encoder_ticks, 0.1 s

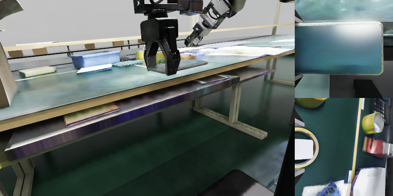R joints -56 -72 94 -119 -88 4 -39, 439 -254 79, 70 12 -70, 16 -99 -1, 70. L joints -56 57 -101 -147 92 84 51, 93 189 45, 1 -1 -100, -100 -1 -1, 78. Camera -246 418 126, 82 -44 -35, -50 -86 -9
1414,1226,3117,697,1046,2099,1603,70,1411,2692,895,375,3098,3000,2623,78

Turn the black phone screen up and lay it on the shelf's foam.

1425,1248,3122,727,1052,2084,1607,69,1392,2685,843,383,3054,2977,2600,37
